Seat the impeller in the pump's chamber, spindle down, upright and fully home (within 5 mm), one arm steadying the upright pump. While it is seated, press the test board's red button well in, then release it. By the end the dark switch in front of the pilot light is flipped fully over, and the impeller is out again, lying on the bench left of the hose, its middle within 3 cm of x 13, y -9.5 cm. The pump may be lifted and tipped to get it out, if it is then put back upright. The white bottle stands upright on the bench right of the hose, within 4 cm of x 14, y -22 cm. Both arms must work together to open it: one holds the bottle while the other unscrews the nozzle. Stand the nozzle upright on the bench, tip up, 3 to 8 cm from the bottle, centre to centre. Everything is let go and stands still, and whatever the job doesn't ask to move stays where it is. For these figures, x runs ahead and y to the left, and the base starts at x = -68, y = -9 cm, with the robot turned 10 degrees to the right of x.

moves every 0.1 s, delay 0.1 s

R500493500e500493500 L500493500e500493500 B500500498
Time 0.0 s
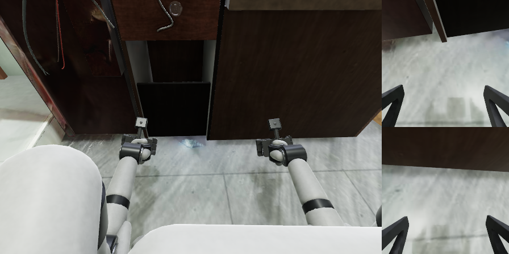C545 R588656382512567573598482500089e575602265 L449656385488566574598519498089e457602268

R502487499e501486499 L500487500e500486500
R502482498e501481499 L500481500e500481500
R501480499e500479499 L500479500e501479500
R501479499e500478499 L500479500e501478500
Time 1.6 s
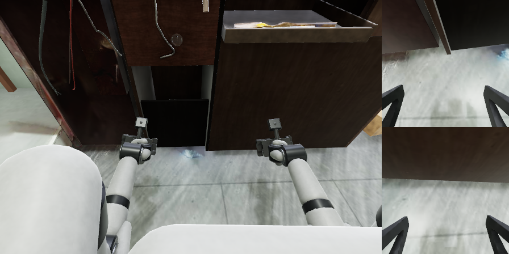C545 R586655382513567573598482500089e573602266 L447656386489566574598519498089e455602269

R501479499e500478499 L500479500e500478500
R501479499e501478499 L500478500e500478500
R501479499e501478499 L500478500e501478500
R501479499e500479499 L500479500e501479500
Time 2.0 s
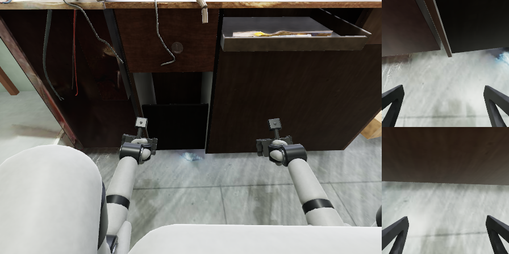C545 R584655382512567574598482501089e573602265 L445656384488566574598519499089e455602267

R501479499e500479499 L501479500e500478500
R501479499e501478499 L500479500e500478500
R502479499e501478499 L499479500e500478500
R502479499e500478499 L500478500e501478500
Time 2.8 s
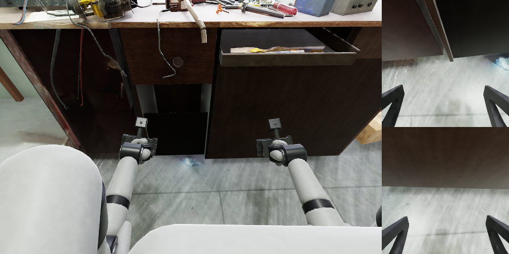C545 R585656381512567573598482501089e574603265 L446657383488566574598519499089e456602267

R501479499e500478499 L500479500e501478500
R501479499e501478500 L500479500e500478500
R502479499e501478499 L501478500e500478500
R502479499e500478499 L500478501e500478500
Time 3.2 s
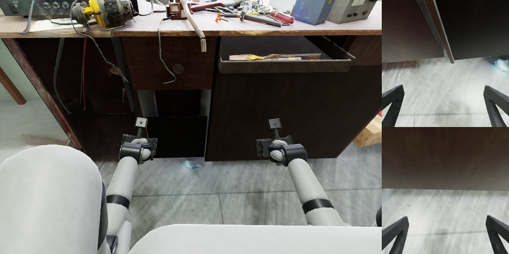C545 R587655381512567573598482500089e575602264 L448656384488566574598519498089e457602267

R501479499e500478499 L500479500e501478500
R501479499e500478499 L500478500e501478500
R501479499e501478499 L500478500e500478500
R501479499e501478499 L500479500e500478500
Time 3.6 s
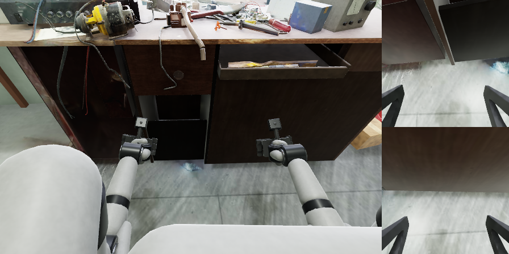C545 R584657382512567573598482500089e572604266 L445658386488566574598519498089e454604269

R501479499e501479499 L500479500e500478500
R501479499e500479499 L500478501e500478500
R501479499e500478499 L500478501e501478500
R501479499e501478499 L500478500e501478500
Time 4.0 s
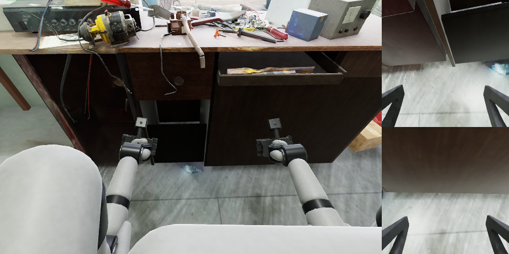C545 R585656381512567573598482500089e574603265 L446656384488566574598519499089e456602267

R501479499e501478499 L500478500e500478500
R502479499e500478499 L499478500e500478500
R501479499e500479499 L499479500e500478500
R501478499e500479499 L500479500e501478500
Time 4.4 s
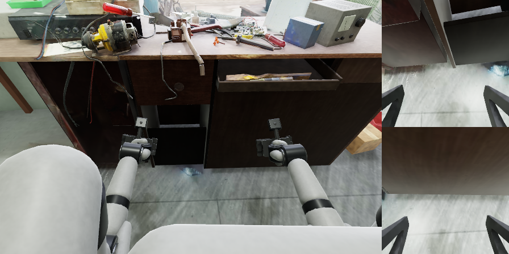C545 R590656380511567574598482501089e579603263 L451657382488566574598519499089e461603265

R501479499e501478499 L500478500e501479500
R501479499e501478499 L501478500e500478500
R502479499e501478499 L500479500e500478500
R502479499e500478499 L500479500e500478500
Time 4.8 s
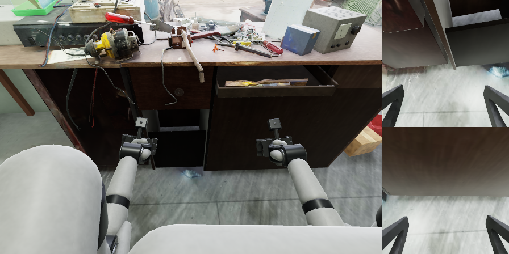C545 R587657379513567573598482499089e574604263 L448657383489566574598519498089e456603267

R501479499e500478499 L500478501e501478500
R501479499e500478499 L500478501e500478500
R501479499e501478499 L500478500e500479500
R501479499e501478499 L500479500e500479500
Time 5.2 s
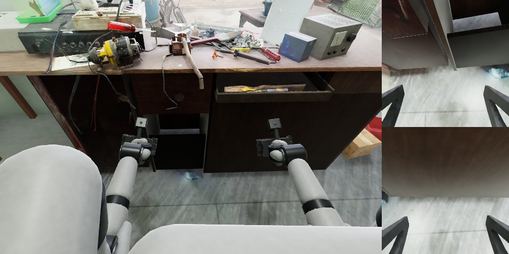C545 R587656384511567574598482501089e576602267 L448656385488566574598519499089e458602269

R502479499e500478499 L500479500e500478500
R501479499e500478499 L500478500e500478500
R501479499e500478499 L500478500e501478500
R501479499e501478499 L500478500e501479500
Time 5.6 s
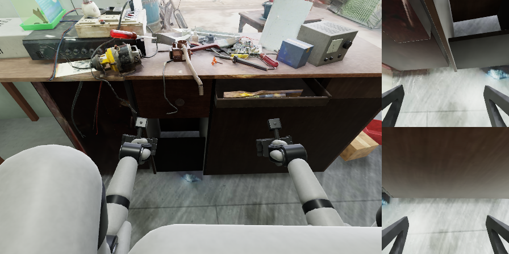C545 R587659380512567573598482501089e576606263 L448659382488566574598519499089e458605265

R501485499e501485499 L500485500e500485500
R502492499e500492499 L500492500e500491500
R501498499e500497499 L500497500e500496500
Re500498499 Le501498500
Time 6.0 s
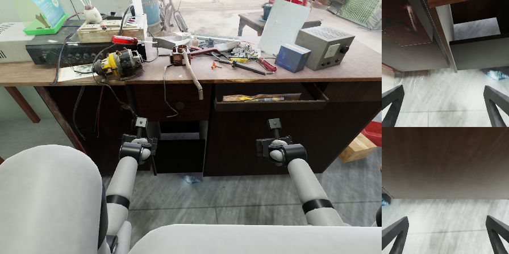C545 R581657380512567573598482500089e570604263 L442658383488566574598519499089e452604266

Re500498499 Le501498500
R502499499e500498499 Le501498500
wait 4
R500492500e500492500 L500493500e500492500
R500485500e500485500 L500486500e500485500
R500480500e500480500 L500480500e500480500
R500479500e500479500 L499479500e500478500
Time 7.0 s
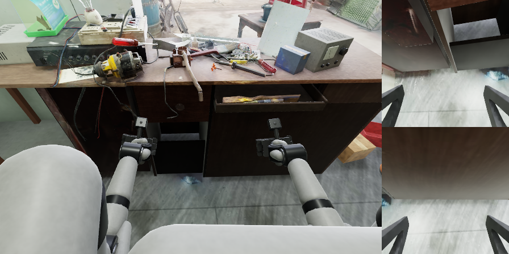C545 R586657381512567573598482500089e574604264 L447658384488566574598519498089e456604267

R500479500e500478500 L499479500e500478500
R500479500e500478500 L500479500e500478500
R500478500e500478500 L500478500e500478500
R500478500e500478500 L500478500e500478500
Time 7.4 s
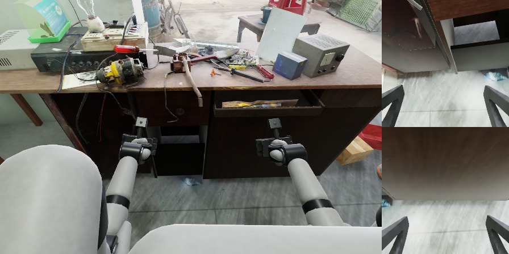C545 R586655379512567573598482500089e574602262 L447655381488566574598519499089e456601264

R500478500e500478500 L500479500e500478500
R500479500e500478500 L500479500e500478500
R500478500e500478500 L500479500e500478500
R500478500e500478500 L500478500e500478500
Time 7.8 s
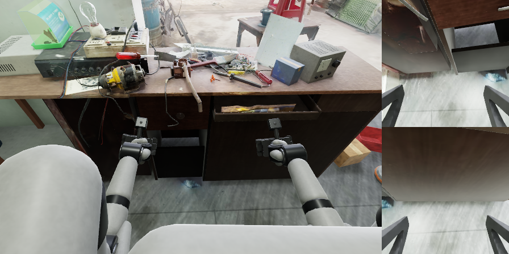C545 R585658382512567574598482501089e574605266 L446658384488566574598519499089e456604268

R500479500e500478500 L500478500e500478500
R500479500e500478500 L500478500e500478500
R500479500e500478500 L499479500e500478500
R500479500e500478500 L500479500e500478500
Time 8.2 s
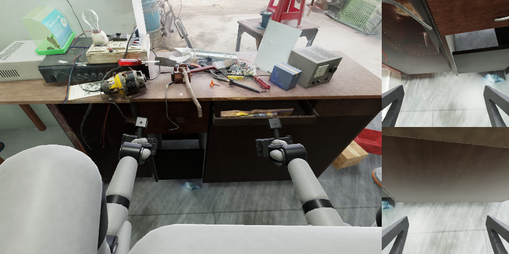C546 R587656384512567574598482501089e575603267 L448656386488566574598519499089e457602270

R500479500e500478500 L500478500e500478500
R500478500e500478500 L500478500e500478500
R500478500e500478500 L500478500e500478500
R500478500e500478500 L500478500e500478500
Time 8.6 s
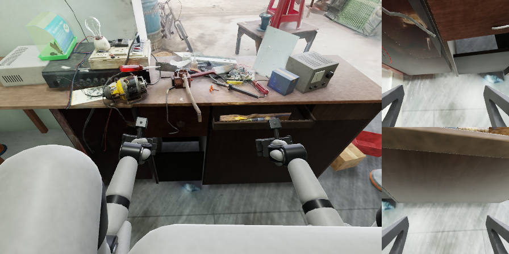C545 R583656380512567573598482500089e570603263 L444657384489566574598519498089e452603267

R500478500e500479500 L500479500e500478500
R500478500e500479500 L500479500e500478500
R501479500e500478500 L499478500e500478500
R501479499e500478500 L499478500e500478500
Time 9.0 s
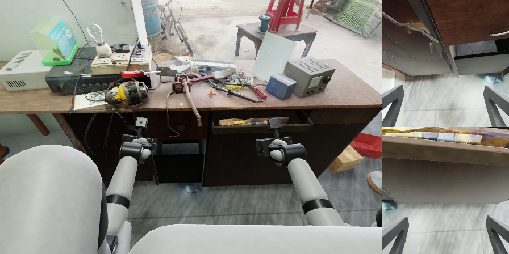C545 R584655380511567574598482501089e573602263 L445655382488566574598519499089e455601265

R501478500e500478500 L500479500e500478500
R501478500e500478500 L500479500e500478500
R501478500e500478500 L500478500e500478500
R501478500e500478500 L500478500e500478500
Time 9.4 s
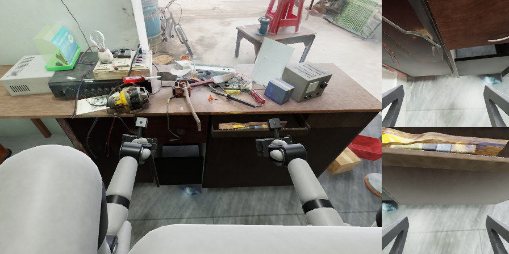C546 R578657381512567574598482501089e567604264 L439658383488566574598519499089e449604266

R501478500e500478500 L500478500e500478500
R501478500e500479500 L500478500e500478500
R501478500e500479500 L500479500e500479500
R500479500e500478500 L500479500e500478500
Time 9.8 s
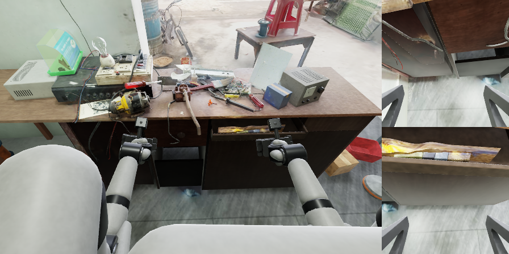C545 R586659382512567574598482501089e575606265 L447660384488566574598519499089e457606267

R500481499e500480500 L500481500e500480500
R500487500e500487500 L500487500e500487500
R500494500e500494500 L500494500e500494500
Re500498500 L500498500e500498500
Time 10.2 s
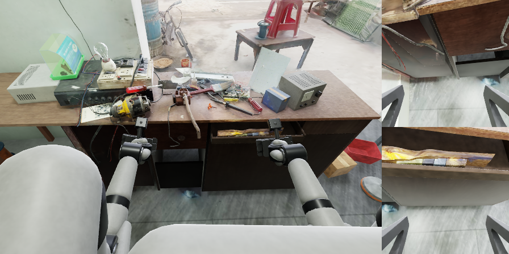C546 R585660379513567573598482499089e572607262 L446661383489566574598519498089e454607266

Re500499500 Le500499500
Re500499500 Le500499500
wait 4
R493487493497493500464 L510480492498505499483
R486475487495486500465 L520461484497510498483
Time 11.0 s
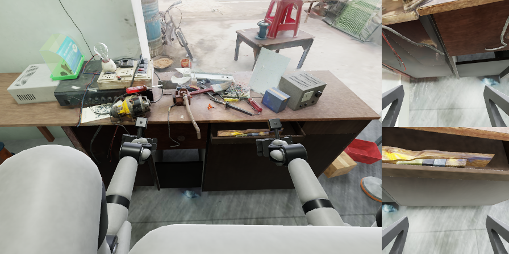C546 R585660378512568573598482501082e574607262 L447660382489567574598519497085e453607265

R485467486495483500478 L525451482497513497492
R484470484494483500500 L525455480496513497500
R483472483493483500500 L525458478496512497500
R483470483493483500500 L526458478496512497500
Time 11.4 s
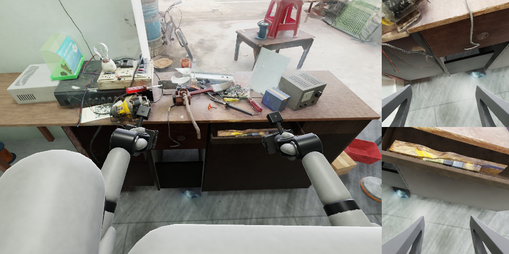C546 R579648373496573568596484524052e584604258 L455641375503570572597515481071e446606260

R483469484493483500500 L526456478496513497500
R483466486494483500500 L524454480496513498500
R483468485494482500500 L522451482496512498500
R484469484494482499500 L521448484497512498500
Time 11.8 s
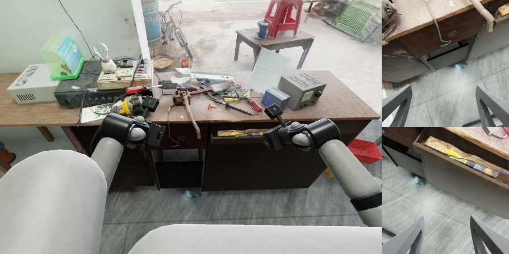C546 R572636367479579558587488547052e596595257 L467625365519574564593508463071e439603259

R485469484494483499500 L523448483498512497500
R484468485494483500500 L523450482498512497500
R484467485494483500500 L523449482497512498500e477469523
R484468484493483499500 L523449483497512498500e471459525
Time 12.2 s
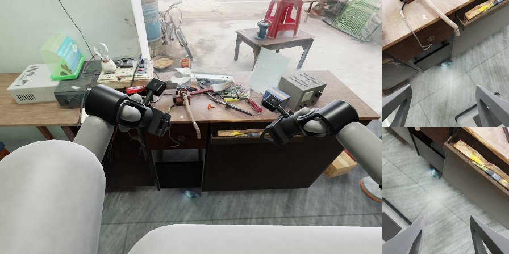C546 R565624361466583545573493568052e606584260 L477606357534576556585501447071e434596265

R488475487495487499500 L508464491499506501500e477467517
R493483493497492500500 L500480498e487481508
R494489494498495500500 L496494502
R494493493498495500500e506483503 L497500501
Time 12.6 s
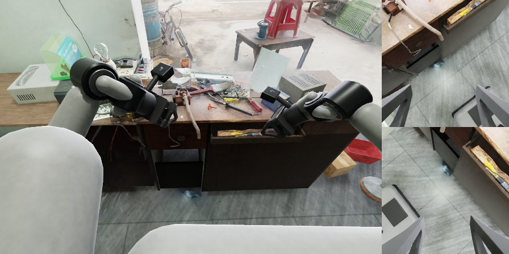C546 R561615357461585534562497578052e611573263 L481595354539577551580500440071e427587271

R494492495498495501500e506483503
R497492498499496500500
R497492498499497500500 Le492491499
R495494495498496500500 Le491489498
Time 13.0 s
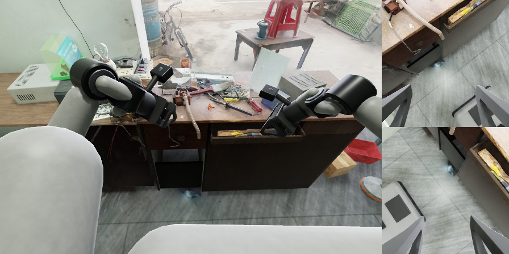C546 R559612355459586530557498582052e613569264 L481595354538577552580500440071e427587271

R496496496499497500500
R498497498
Re501494501 L502499500
L502499500
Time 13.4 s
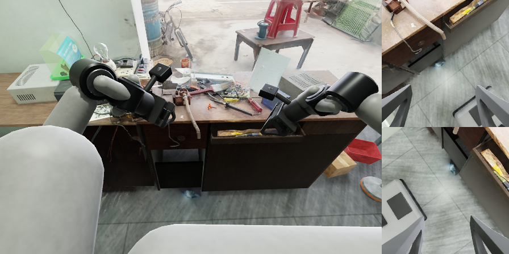C546 R558611354458586528555500583052e613567264 L480595354538577552581501441071e425585271

hold
hold
hold
hold
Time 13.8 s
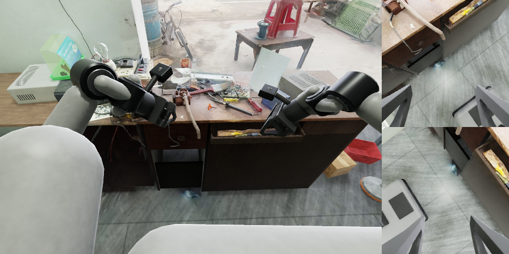C546 R558611354457586528554500584052e613566264 L480595354538577552580500441071e425585271

hold
B505500501
B510501503
B515501504
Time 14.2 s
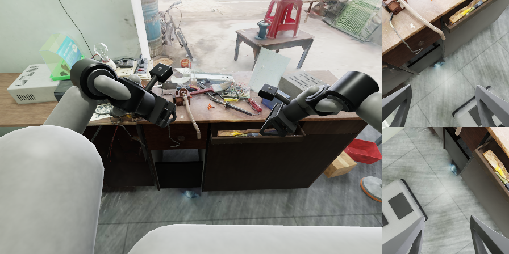C546 R558611354457586528554500584052e613566265 L480595354538577552580500441071e425585271

B518501504
B519502504
B519502505
B519502505
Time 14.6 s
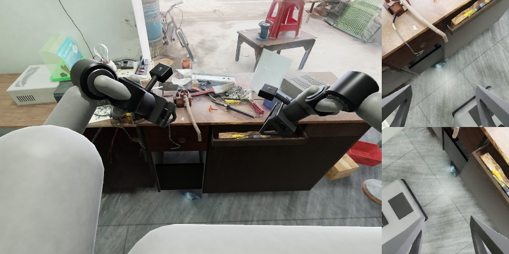C545 R559609359457586527553500585052e616564271 L482593358537577552581500442071e427582274

B519502505
B519502505
B520503505
B519503505
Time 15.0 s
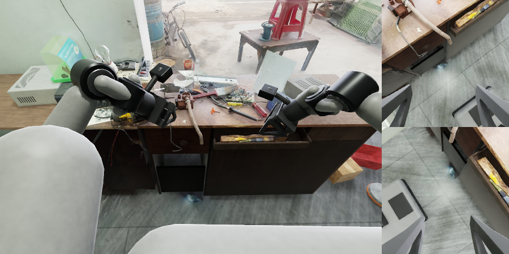C545 R559607357457586527553500585052e616562269 L482591356537577552581500442071e427581272

B519503505
B519502505
B519502505
B519502505
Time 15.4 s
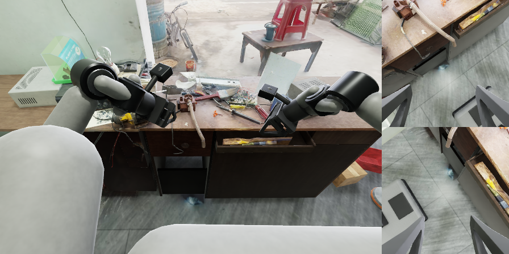C545 R554612359458586528555500584052e609566269 L476596359538577552580500440071e420585276

B520502505
B520502505
B520502505
B519502505
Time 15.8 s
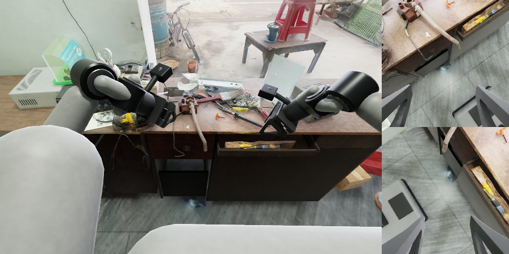C544 R558608359457586527553500585052e615562271 L481592358537577553582500442071e426581274

B519502505
B519503505
B519503505
B519503505
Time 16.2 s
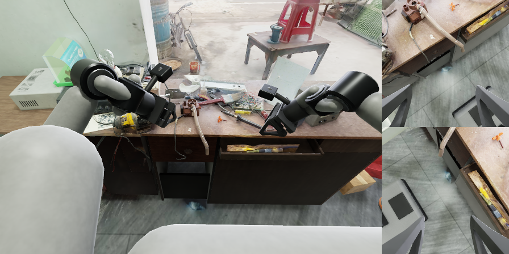C545 R563609362457586527553500585052e619563274 L485593361537577552581500442071e431582277

B519502505
B519502504
B519502505
B519502505
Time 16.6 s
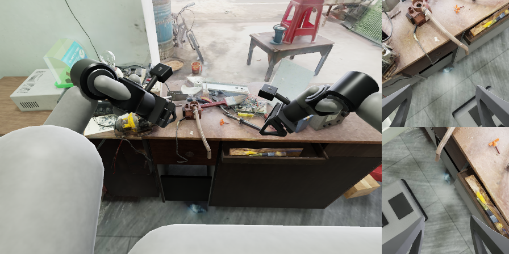C545 R560607354458586528555500584052e615562264 L483592354538577552580500440071e426581272

B519502505
B519502505
B519502505
B519502505
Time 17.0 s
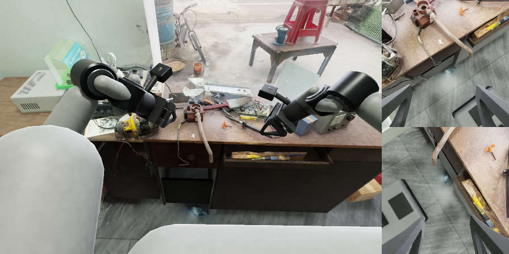C545 R559608356457586527553500585052e615562268 L481592356537577552581500441071e426581272

B520502505
B520502505
B520502505
B519502505
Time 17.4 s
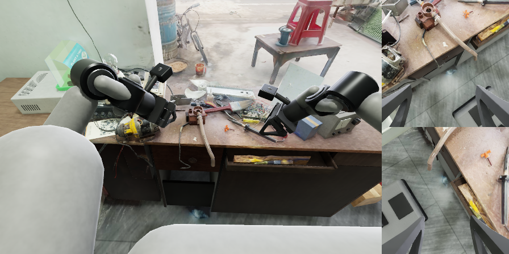C545 R558607356457586527554500584052e614562267 L480591356537577552581500441071e425581273

B519503504
B519503505
B519503505
B519502505
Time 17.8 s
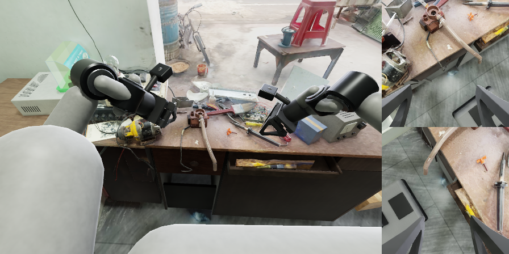C545 R556602357457586527553500585052e613557268 L479586356537577552581500442071e424576273

B519502505
B519502505
B519502505
B519502505
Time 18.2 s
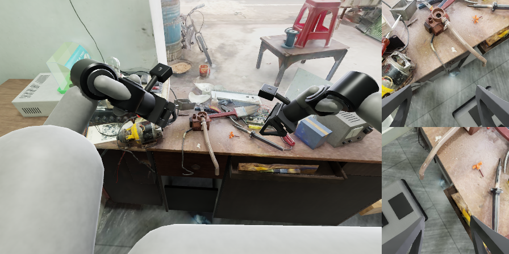C545 R560608357457586527553500585052e617563269 L483592356537577552581500442071e428581273

B519502505
B519502505
B520502505
B520502504
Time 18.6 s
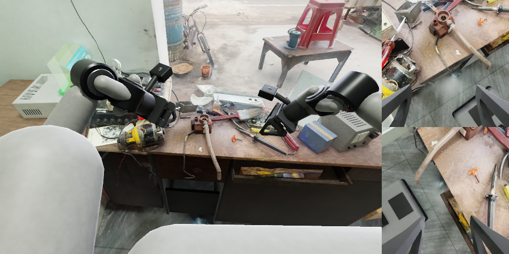C545 R559609358457586527554500584052e615563269 L482593358538577552581500441071e426582274

B520502504
B519502505
B519502505
B519502505
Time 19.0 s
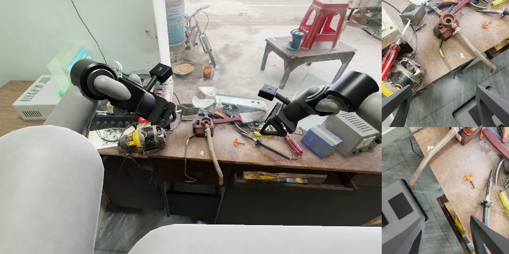C545 R557609357457586527553500585052e614564268 L480593356537577552581500442071e425582272

B519502505
B519502505
B519502505
B519502505
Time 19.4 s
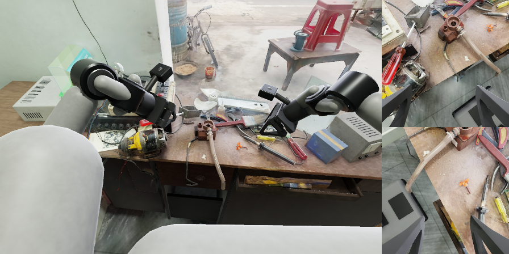C545 R558604353457586527553500585052e615558265 L481588352537577552581500442071e427577268

B519503505
B519503505
B520503505
B520502505
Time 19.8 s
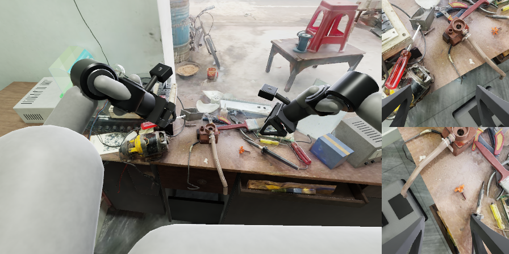C545 R557606361457586527553500585052e614561272 L480590360537577552581500442071e426580276

B520502505
B519502505
B519502505
B519502505
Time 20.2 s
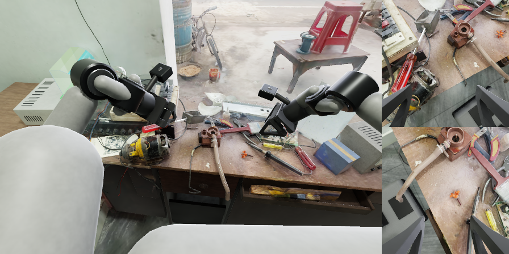C545 R559608357457586527554500584052e616562268 L482592357537577552581500441071e427581273

B519502505
B519502505
B519502505
B519502504
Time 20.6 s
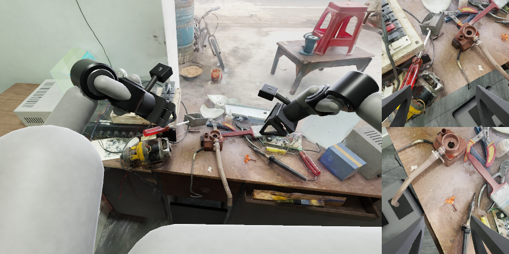C545 R563607359457586527554500584052e620562270 L486591358537577552581500441071e431581275

B519502505
B519502505
B519502505
B519502505
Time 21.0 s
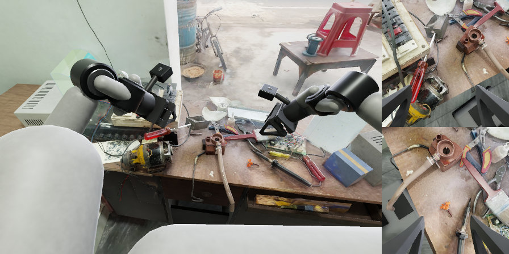C545 R560612360457586527553500585052e616566271 L482596359537577552581500442071e427585276

B515502503
B510501502
B505501501
hold
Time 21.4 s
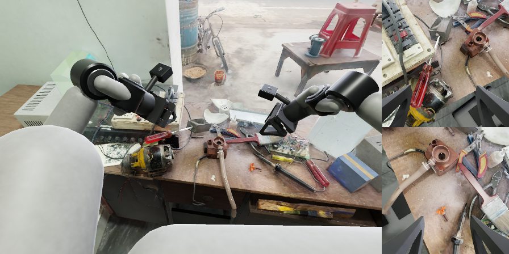C544 R560606357457586527553500585052e617561269 L483590356537577552582500442071e428580272

hold
hold
R500508499499497497492 L514503504500505500494
R500516497498494493492 L528507507500509500494
R501518497497493492495 L532507510500510500500
